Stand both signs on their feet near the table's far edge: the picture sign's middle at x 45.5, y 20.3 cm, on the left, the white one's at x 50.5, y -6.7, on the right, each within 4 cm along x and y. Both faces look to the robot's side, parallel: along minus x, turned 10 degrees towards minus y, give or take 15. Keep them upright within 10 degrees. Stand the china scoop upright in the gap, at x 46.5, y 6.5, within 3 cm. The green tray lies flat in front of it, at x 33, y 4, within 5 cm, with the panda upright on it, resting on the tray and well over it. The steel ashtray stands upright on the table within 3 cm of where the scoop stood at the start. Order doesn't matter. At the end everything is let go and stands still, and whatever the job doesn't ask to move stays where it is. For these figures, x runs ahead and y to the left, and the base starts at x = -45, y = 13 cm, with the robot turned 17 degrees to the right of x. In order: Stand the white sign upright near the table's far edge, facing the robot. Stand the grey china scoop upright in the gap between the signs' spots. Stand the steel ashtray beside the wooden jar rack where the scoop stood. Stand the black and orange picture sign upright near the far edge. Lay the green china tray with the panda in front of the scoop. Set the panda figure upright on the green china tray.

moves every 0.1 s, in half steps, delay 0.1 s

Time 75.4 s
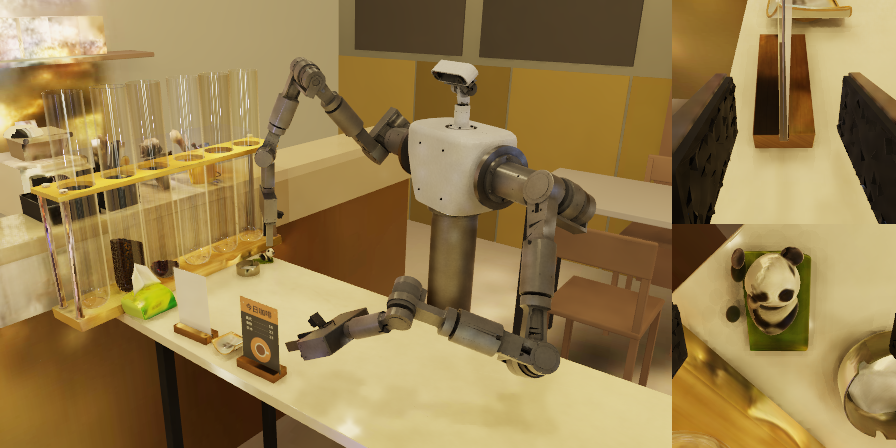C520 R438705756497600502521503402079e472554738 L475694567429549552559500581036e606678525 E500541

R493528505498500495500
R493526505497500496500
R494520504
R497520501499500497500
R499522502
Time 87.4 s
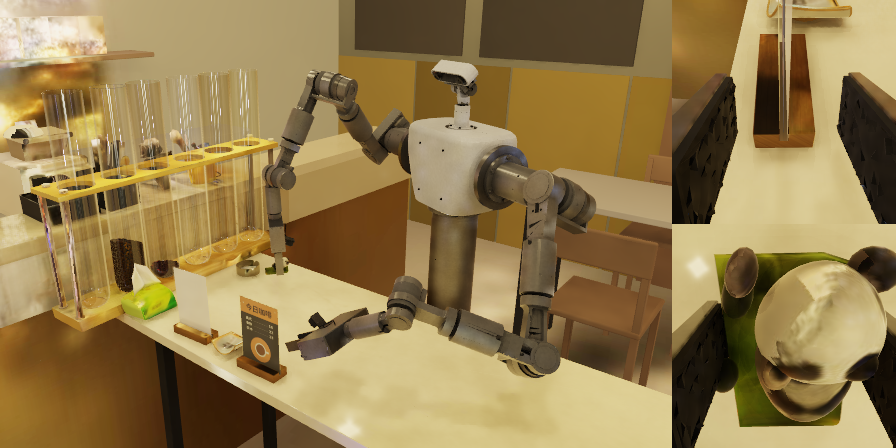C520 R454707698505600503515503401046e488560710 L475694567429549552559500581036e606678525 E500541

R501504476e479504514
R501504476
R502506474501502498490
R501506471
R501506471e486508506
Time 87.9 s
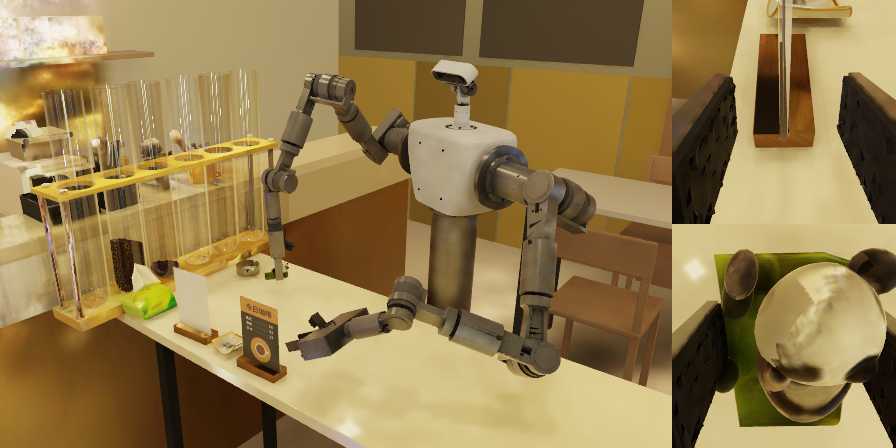C520 R454708691505600504514503401046e486562710 L475694567429549552559500581036e606678525 E500541

R501506471e480506512
R501504476
R501504476500502500490
R500504473
R501506471e482510509
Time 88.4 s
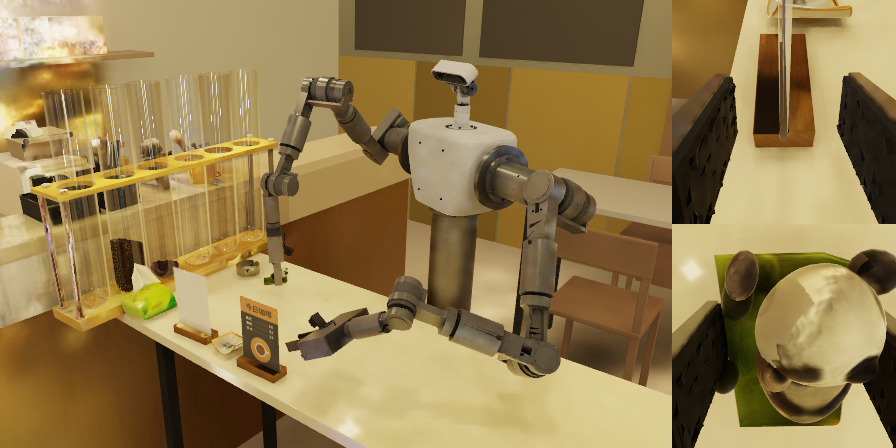C520 R454709684505600504513503401046e484564709 L475694567429549552559500581036e606678525 E500541

R503506472e474510516
R500504473500500500490
R501504476
R501504476
R502506474500502500490e478514511
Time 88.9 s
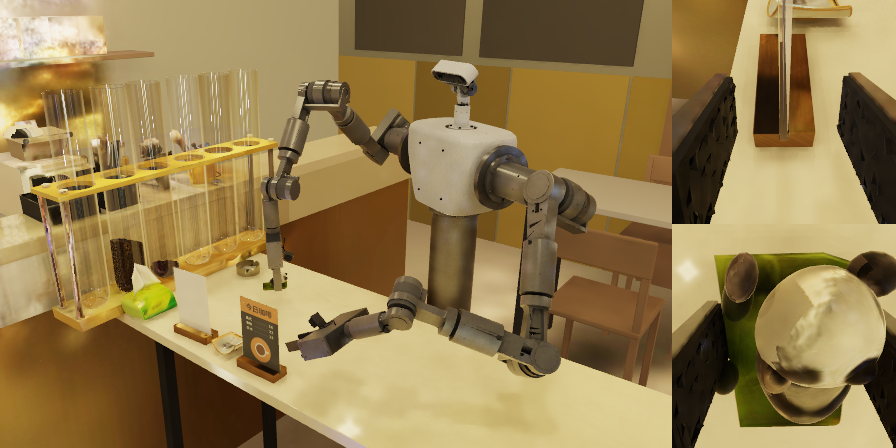C520 R454711676505600504512503401046e481568709 L475694567429549551559500581036e606678525 E500541

R501506471e472516515
R501504471
R501504471500502500490
R500504478e483516507
R502506479e475518514
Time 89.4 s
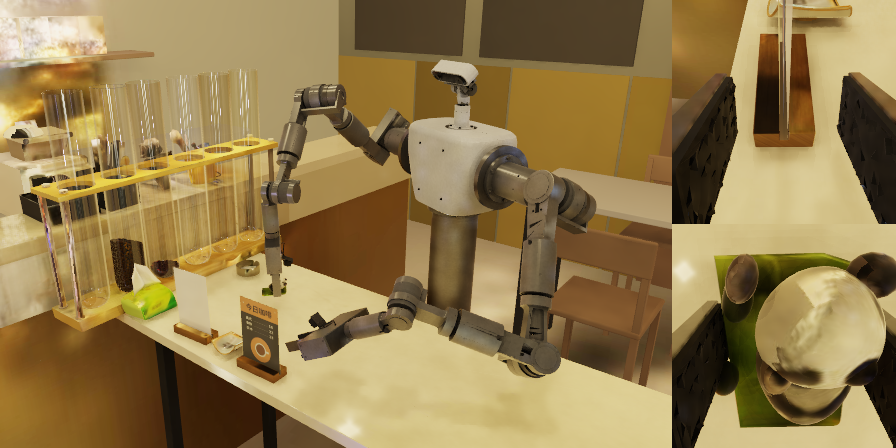C520 R455712670505600504510503401046e479572709 L475694567429549551559500581036e606678525 E500541

R501506476
R501506471498502499490
R501506471
R503504472e482524504
R503504472e478528509
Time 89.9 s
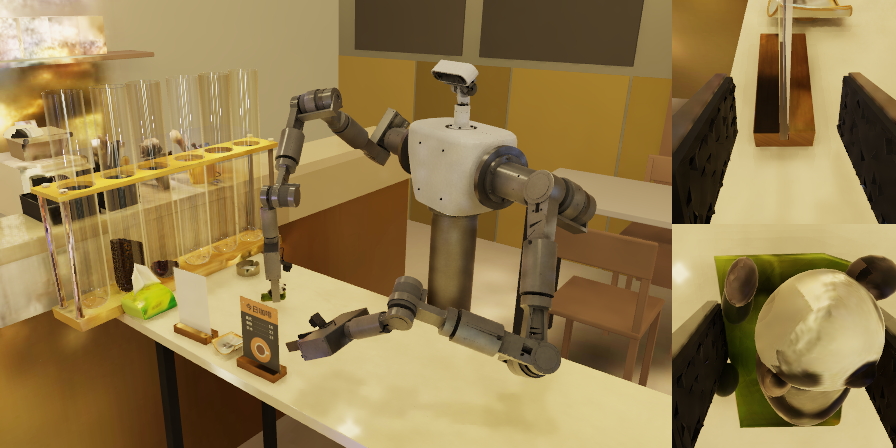C520 R455713662505600503509503400046e475577709 L475694567429549551559500581036e606678525 E500541

R499504472
R500506473500502500490
R502506474
R501506480e481526506
R502506479e478530509
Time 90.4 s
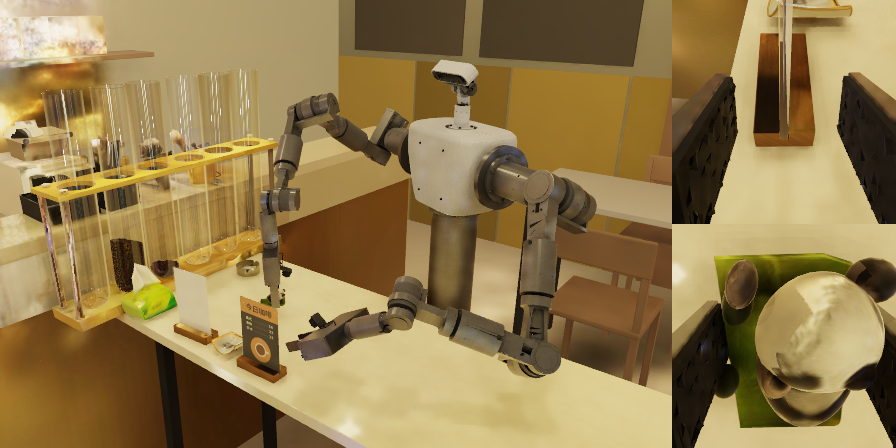C520 R455714655505600503508503400046e473583708 L475694567429549551559500581036e606678525 E500541

R501504476500502500490
R502504474
R501506476
R502506474e489534499
R502506474500502500490e488536501
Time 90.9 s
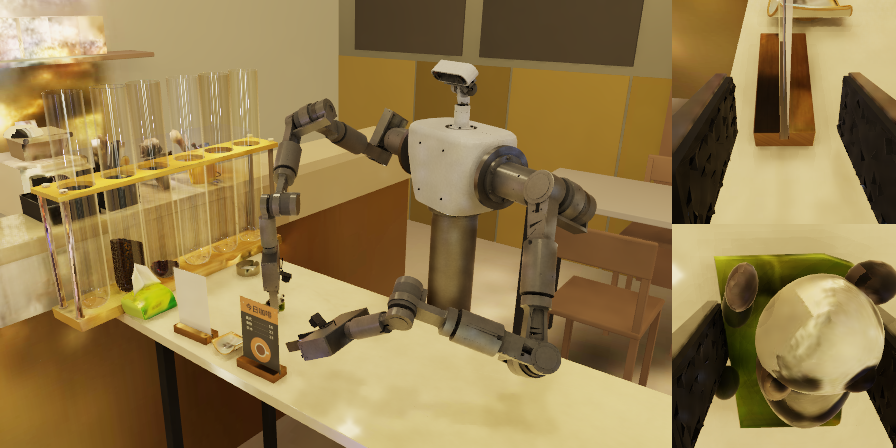C520 R455715648505600503507503400046e472589706 L475694567429549551559500581036e606678525 E500541

R500508473
R502506483
R504508484
R500508478499502502490
R501510480e495530497
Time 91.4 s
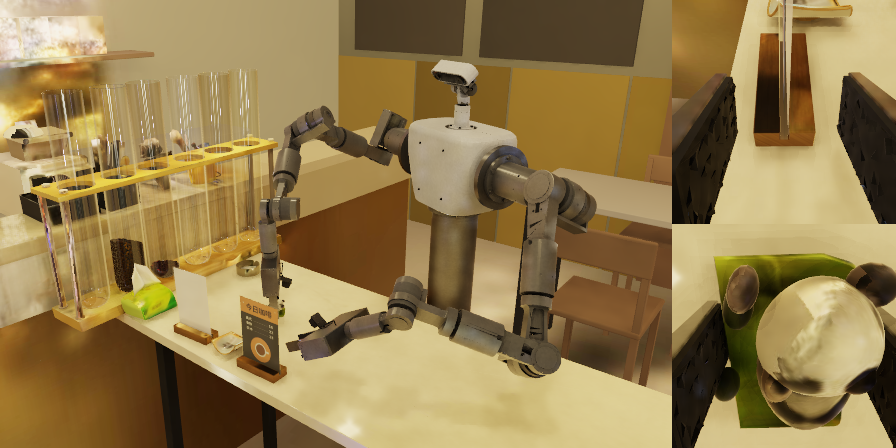C520 R455717643505600503505503400046e471596705 L475694567429549551559500581036e606678525 E500541

R500516487e490532502
R501522489499500502490
R501520494
R501518498499500502490
R500512500
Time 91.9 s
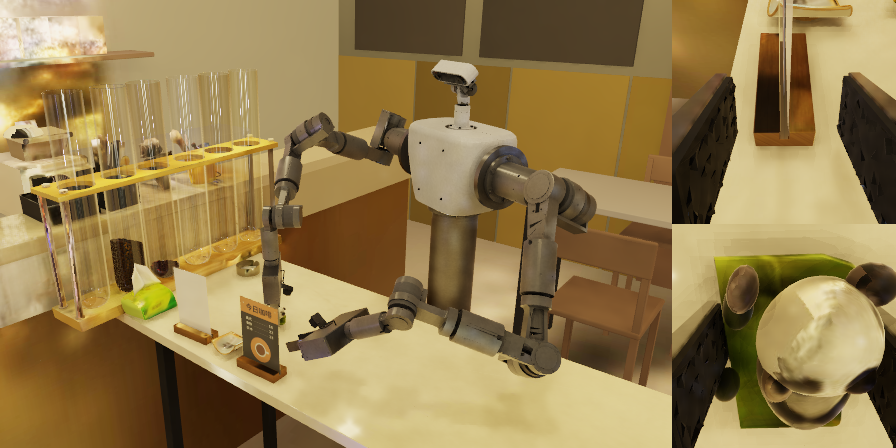C520 R456721640503600502505502400046e471601704 L475694566429549551559500581036e606678525 E500541

R500506500498500504490e491506509
R500506500e488506510
R498504499
R498504499499500502490
R500504500
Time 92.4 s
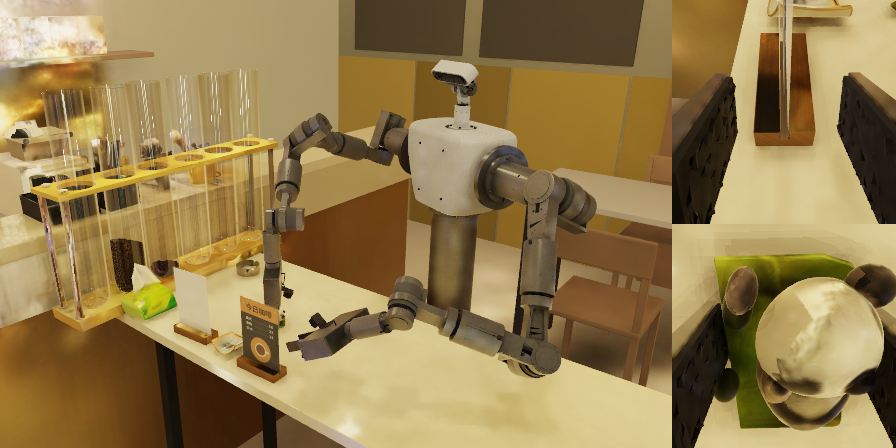C520 R456723640501600501505501400046e470603704 L475694566429549551559500581036e606678525 E500541

R500504500
R500506500
R500506500
R500506500e491510509
R500502500499500502526e491508509
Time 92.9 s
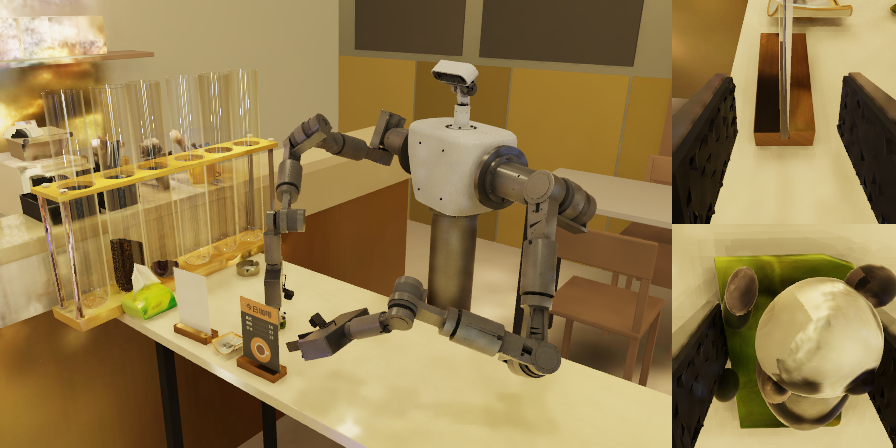C520 R456724640500600501505501400046e470603705 L475694566429549551559500581036e606678525 E500541

R500500500499500502526
R498500499500500500518
hold
hold
hold
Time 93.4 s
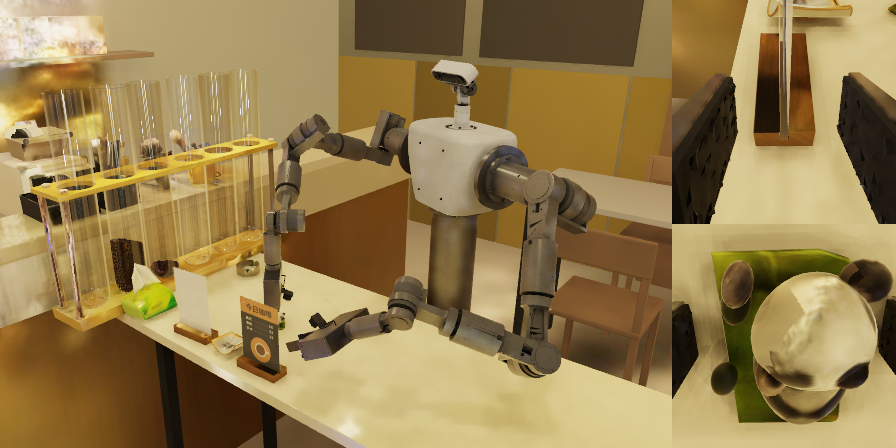C520 R455724640500600501504501400071e469604705 L475694566429549551559500581036e606678525 E500541

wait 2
R500484500
R500466500
R500446500
R498432499
R498432499
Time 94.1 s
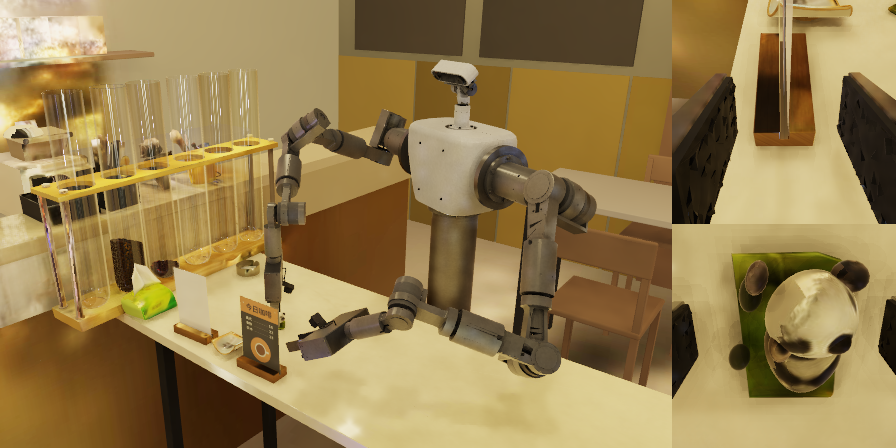C520 R456715640500600501505501400071e469598707 L475694566429549551559500581036e606678525 E500541

R500436500
R500450500
R498464499
R500484500
hold
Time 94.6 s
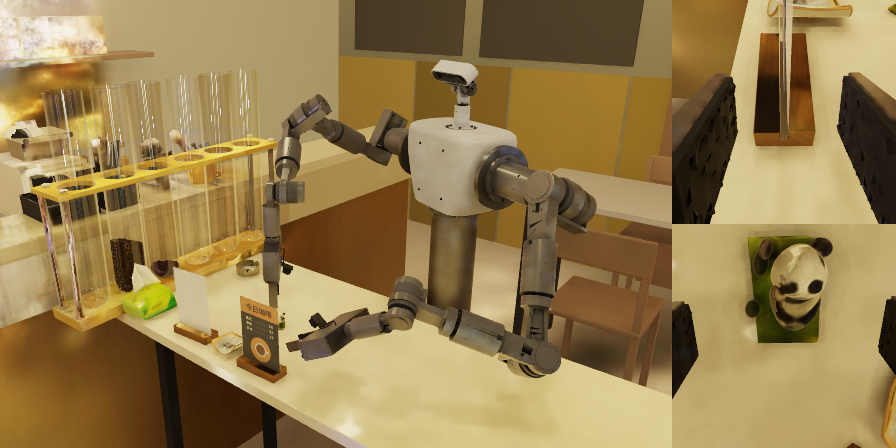C520 R455703640500600501504501400071e469590709 L475694566429549551559500581036e606678525 E500541

hold
hold
hold
hold
hold
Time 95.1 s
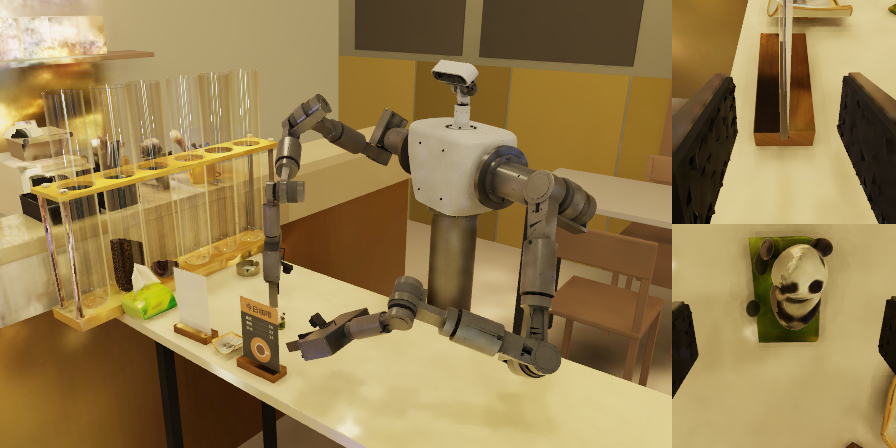C520 R455703640500600501504501400071e469590709 L475694566429549551559500581036e606678525 E500541

hold
hold
hold
hold
hold
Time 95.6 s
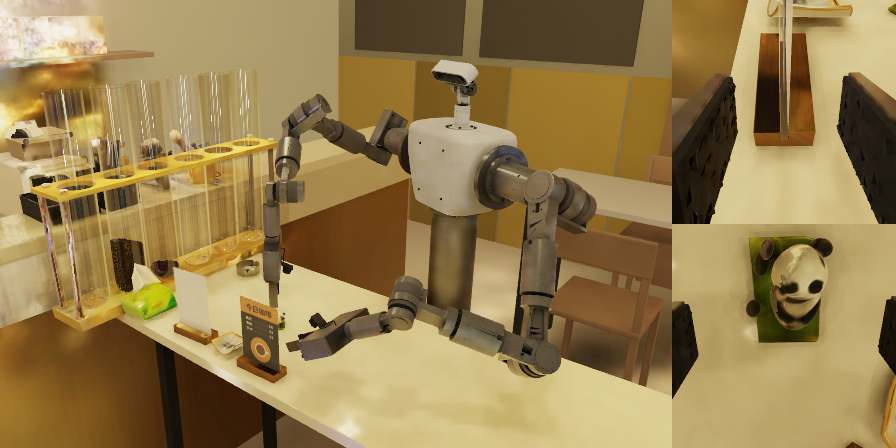C520 R455703640500600501504501400071e469590709 L475694566429549551559500581036e606678525 E500541

hold
hold
hold
hold
hold
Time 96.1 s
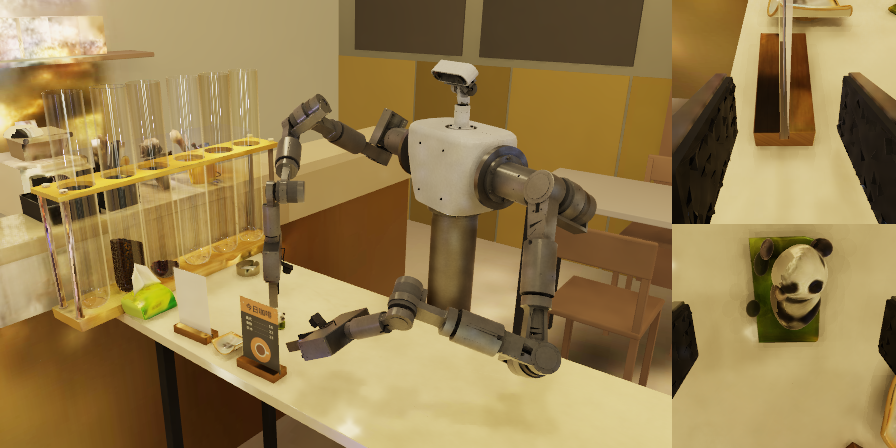C520 R455703640500600501504501400071e469590709 L475694566429549551559500581036e606678525 E500541

done
